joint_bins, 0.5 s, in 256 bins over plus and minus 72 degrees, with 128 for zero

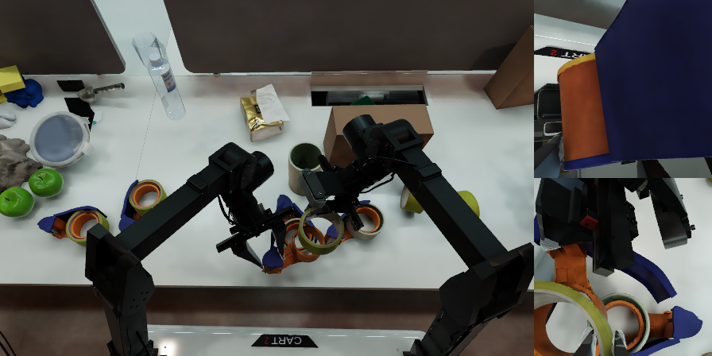R joints 21 106 99 -83 -43 -89, 280 -66 197, -25 65 -72, 93 36 0, 12. L joints -37 111 99 -91 39 -54, 188 18 160, -56 -40 -73, 42 -89 16, 40. Camera -2 5 852, 48 3 -88, 2 -100 -3

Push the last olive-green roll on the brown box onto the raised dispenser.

131 127 126 131 128 132 0 128 128 128 128 128 128 0
